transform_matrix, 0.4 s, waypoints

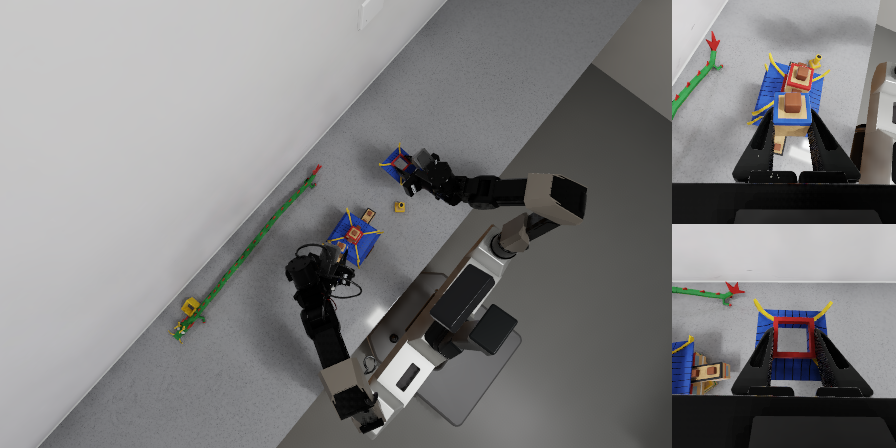R 392 -245 240, 87 -3 -50, -4 -100 1, 41. L 361 57 254, 21 -78 -60, -93 -34 11, 31. Camera 294 142 1303, 11 -12 -99, -75 -67 0
right matrix: 0.499 -0.036 0.866 0.392 -0.012 -0.999 -0.035 -0.245 0.866 0.007 -0.499 0.240; gripper: 0.041
left matrix: 0.290 -0.935 0.206 0.361 -0.534 -0.336 -0.776 0.057 0.794 0.115 -0.597 0.254; gripper: 0.031

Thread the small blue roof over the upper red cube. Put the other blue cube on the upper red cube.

right gripper: 0.000
left matrix: 0.090 -0.981 0.170 0.368 -0.368 -0.191 -0.910 0.011 0.925 0.020 -0.378 0.279; gripper: 0.000
